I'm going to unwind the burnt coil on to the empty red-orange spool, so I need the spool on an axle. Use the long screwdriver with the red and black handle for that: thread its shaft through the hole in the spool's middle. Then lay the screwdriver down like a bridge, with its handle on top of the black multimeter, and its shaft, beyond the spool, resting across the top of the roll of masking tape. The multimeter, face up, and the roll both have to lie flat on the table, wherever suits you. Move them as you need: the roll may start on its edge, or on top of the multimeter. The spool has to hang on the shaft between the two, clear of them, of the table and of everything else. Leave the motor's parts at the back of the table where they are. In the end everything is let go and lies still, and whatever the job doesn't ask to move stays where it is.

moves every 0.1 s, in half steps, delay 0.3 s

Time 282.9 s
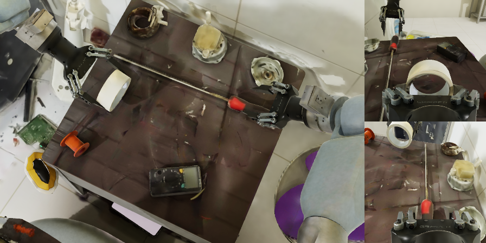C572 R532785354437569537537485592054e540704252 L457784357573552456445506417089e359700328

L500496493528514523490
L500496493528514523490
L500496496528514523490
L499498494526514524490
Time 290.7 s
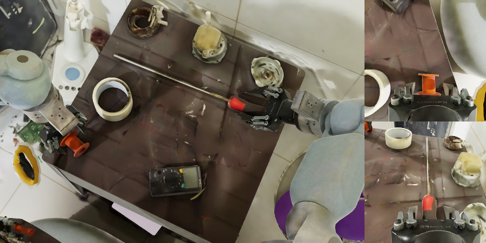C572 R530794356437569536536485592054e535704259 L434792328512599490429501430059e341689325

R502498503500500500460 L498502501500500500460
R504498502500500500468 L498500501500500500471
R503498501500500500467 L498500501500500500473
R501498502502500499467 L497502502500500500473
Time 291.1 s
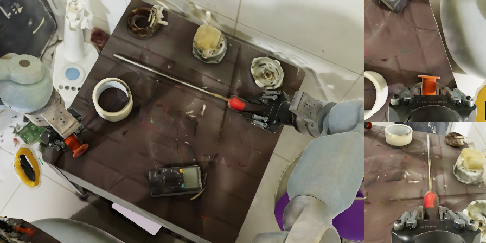C572 R530796355437569536536485592033e534703262 L435795328512599489429501430028e341692323

L498502501500500500473
R502488499 L498488501
R502474499 L498476501
R498446501 L501452502
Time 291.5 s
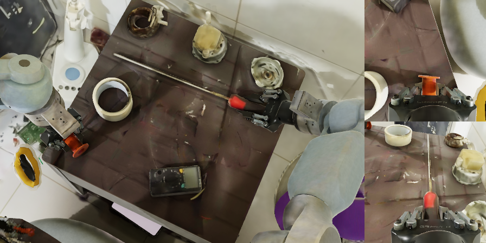C572 R530796356437569536536485592033e534703262 L435795328512599489428501430028e341692323

R494426506 L504436500
R495434508e532492464 L505442501
R494450506e526488477 L505458501
R499480498 L503478501e497502495
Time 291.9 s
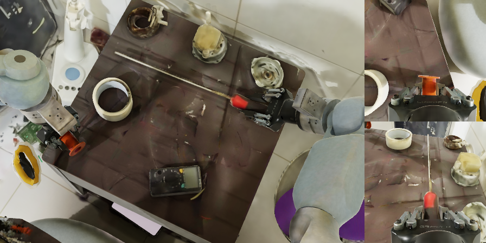C572 R531792355438570535537486592033e537704256 L434791327511599489429500430028e340690323

R497490502 L503492501e499508494
R496498500 L504500495
R496498500 L504498495
R498498501 L503498498
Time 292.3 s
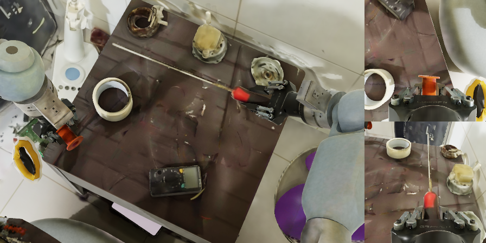C572 R531782355438569536536485592033e542703251 L434782328512599490429501430028e338687324

L503498498
hold
hold
hold
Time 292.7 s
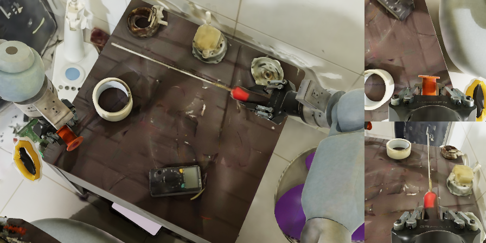C572 R530782356438569536536485592033e542703250 L434782328512599489429501430028e338688323

hold
R496498486500504500490 L504500514
R492498472500508500490 L508500528500504500490
R487498452500512500490 L512500556499506498490
R482492443501514502490 L515500572496508498490
R482492443503512501490 L515500572497506499490
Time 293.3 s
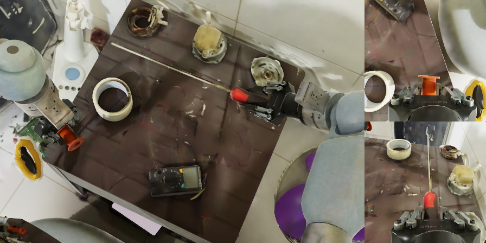C572 R530782354438570537538485591033e543704246 L435782329512599489428501431028e339688324

R480492444503514501490 L515500572499506498490
R479490438502516499490 L518500573498508497490
R479492431502518499490 L518500580499506498490
R483490459503510501490 L512500551
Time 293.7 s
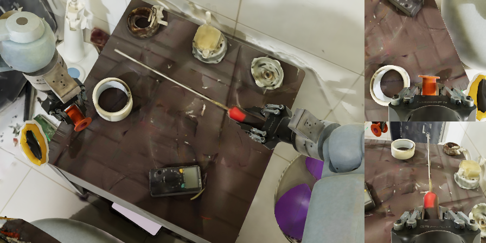C572 R528782342442569543548486587033e545708227 L438782340513598485423501436028e344689327

R483492456501508502490 L517500544500500500490e527490526
R487490447502516499490 L525502546497504499490e539490530
R486496427499518498490 L532500560
R476492428501516502490 L521502543
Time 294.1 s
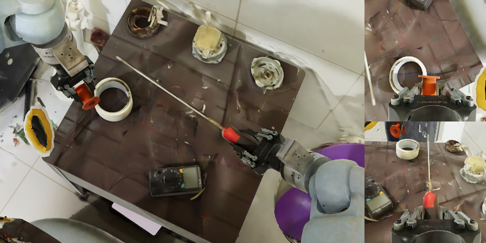C572 R524781331447569549556486581033e546708208 L442782352514598484420501440028e351690331

R479490431503518501490 L516504527500500500490
R481494430500518500490 L513504518e520486518
R472494430500514500490 L507502512e513480518
R467492433502512499490e477472423 L498500508
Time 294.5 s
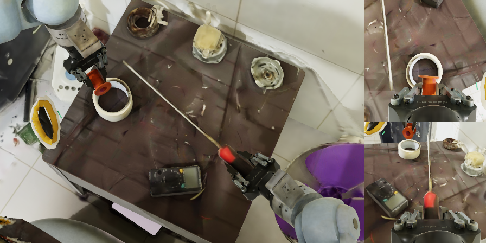C572 R522780317454569556567485573033e545704191 L447781360514597483419502441028e358690336

R467494438500512500490e475472431 L495502503
R466496451500508500490 L495504503
R470496465 L497502502
R472496473 L497502502e502480511
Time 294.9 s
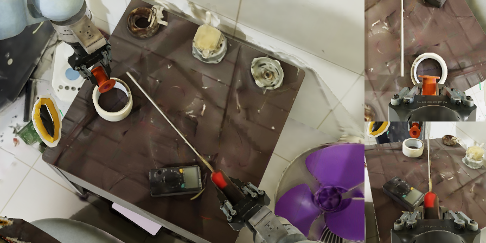C572 R517779303461569561575485565033e542698175 L449781362514597483419502442028e360688338

R479496480 L497502502e501476513
R484496484 L494500506
R491498489
R493498492
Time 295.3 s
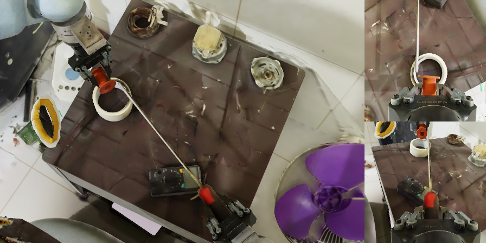C572 R511779296462569562576486563033e540694168 L449782362515597482419502442028e360686339

R494498494
R493498492
R494498494 Le502482511
R494498494 Le503480512
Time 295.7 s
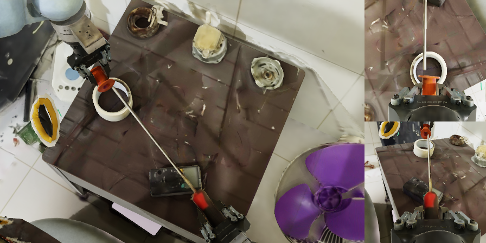C572 R507779294462569562576486563033e539692166 L449782362514597483419501442028e360685340

R497498495
hold
hold
R504498502
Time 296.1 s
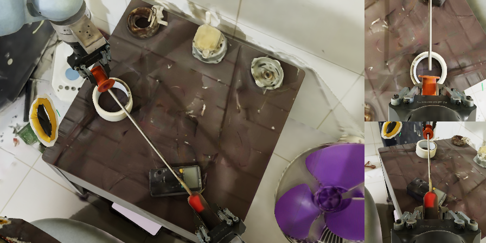C572 R505779292462569562576486563033e539692165 L449782362514598483419501442028e360683341

R504500502
hold
hold
hold
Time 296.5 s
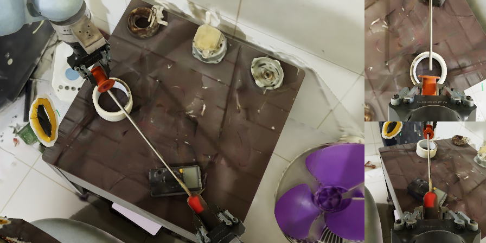C572 R505779292462569562576485563033e539691165 L449782362514597483419501442028e360683341

hold
L501496497
L499492494
L504494491
L507496489
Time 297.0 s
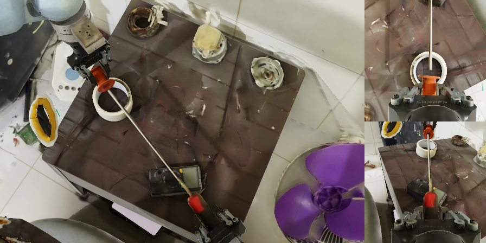C572 R506779292462569562576485563033e539691165 L449782362514598483419501441028e360682341

L515498479
L525498468
R490500511 L534500456e517498509
R483500522 L537500450e519500508
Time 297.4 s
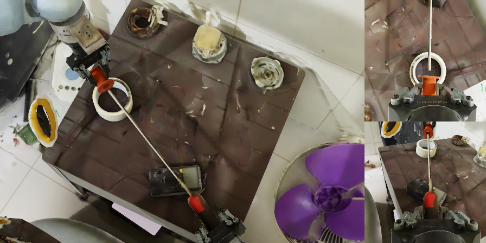C572 R506779292462569562576485563033e539692165 L449781361514598483420501441028e360682341

R466500541 L539498449
R455502553 L543500447
R461500544 L533502457
R463500543 L530504456
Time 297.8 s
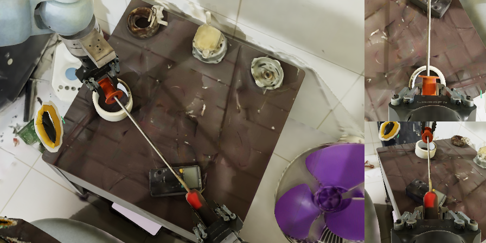C572 R504779295463569562576485563033e537695166 L455781354514598483420501440028e362682342

R460504550 L533502457
R454502551 L534502452
R459508548 L533510454
R464514540e473542537 L531514458
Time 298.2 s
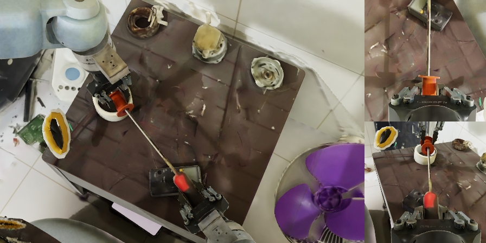C572 R496780305463569562576485563033e534704173 L461781346514598483420501440028e366684342

R468514533e475536532 L527514460
R481510519 L516508476
R490514511 L510514482
R491520508 L510520485
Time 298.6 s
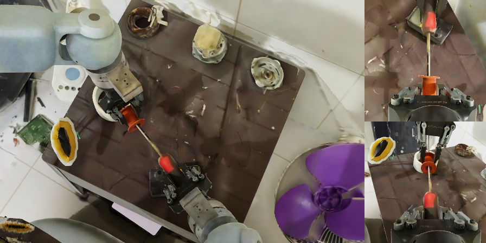C572 R489781314463569562576485563033e529713181 L467783339514598483419501441028e370687342

R490520506 L509524483
R492516507 L504520488
R494512506 L504516491
R496508505 L505510492
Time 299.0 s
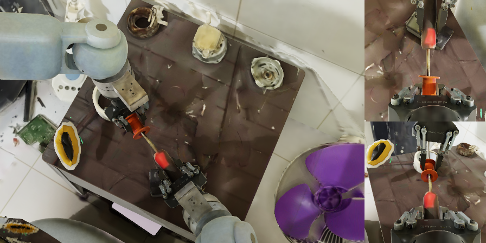C572 R487785316462569562576485563033e527716184 L470785336514597483419502441028e372689342

R497508502 L503510493
R497510502 L502512496
R496510500 L501516495
R496508500 L503512493
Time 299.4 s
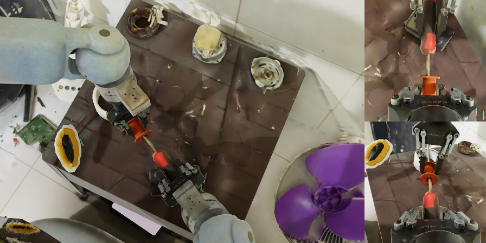C572 R486787317462569562576485563033e526717185 L470788335514598483419502441028e373691341

R498504501 L501508495
L502502496
L502502496
R496498500 L501502495
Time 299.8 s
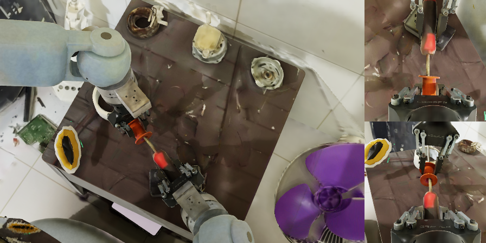C572 R486789317462569562576485563033e526717185 L470790335514598483419501441028e374692341

R496498500 L501502495
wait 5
R500500500500502500524 L502500499500500500525
R500500500500502500524 L500500500500500500525
R499500498500500500520 L500500500500500500521
R502504496498500501507 L498500501500500500507
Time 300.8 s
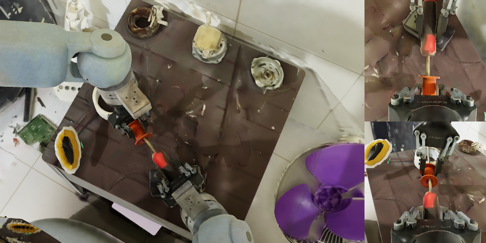C572 R486789318462569562576485563033e526717185 L471790334514598483419501441029e374692341

R501504497
R502504499
hold
hold
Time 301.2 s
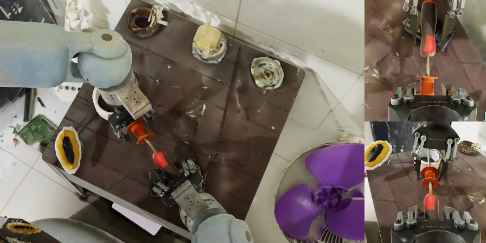C572 R485788318462569562576485563055e526717185 L471790334514597483419501441051e374692341

R504488495500500500506 L498484504
R507476491500500500506 L496470505
R515450482500500500511 L496438512495500496514
R518430475500500500508 L494414517490500492514
R520420474502500499506 L495406526485498486514
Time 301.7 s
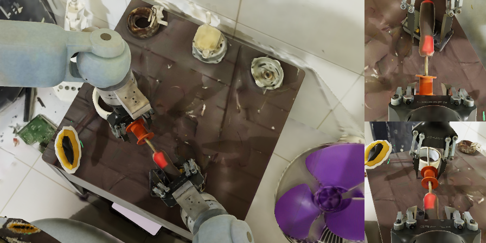C572 R486787317462569562576485563058e526717184 L470789334514598483419501442051e373691341

R516418472 L496410521480498482507
R511440479 L495436519485498486500
R506460487 L497456518491500489500
R500482493 L501478509495500496500
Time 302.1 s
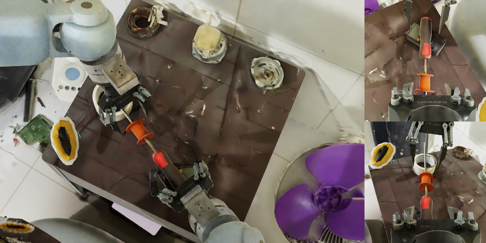C572 R490774312463569562577485562068e531711179 L468773336520594473419501442067e367686342

R500494496 L499492510
L502498503
L504498502
L504498502
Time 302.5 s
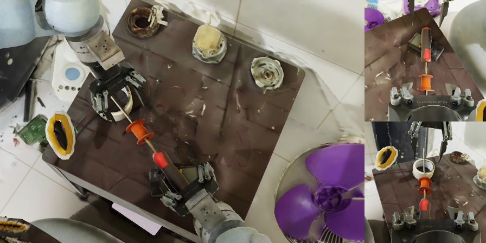C572 R492767310463569562577485562068e533707176 L467766338526591467419502442069e362683342

L502498503
hold
hold
hold
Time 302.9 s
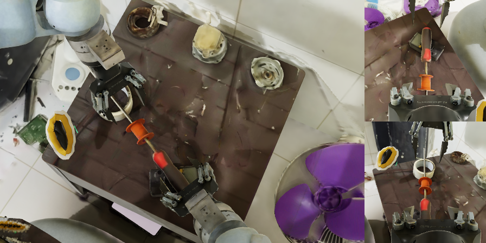C572 R492767310463569562577485562068e533707176 L467766338525591467419501442069e362683342

hold
hold
hold
hold
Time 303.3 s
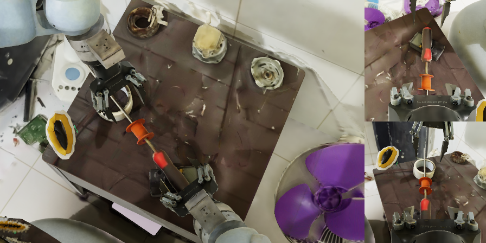C572 R492767310463569562577485563068e533707176 L467766338526591467419501441069e363683342

hold
hold
hold
hold
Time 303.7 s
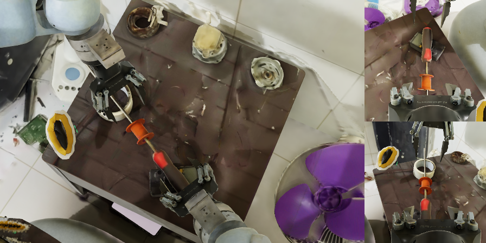C572 R492767310463569562577485563068e533707176 L467766338526591467419501441069e363683342

done
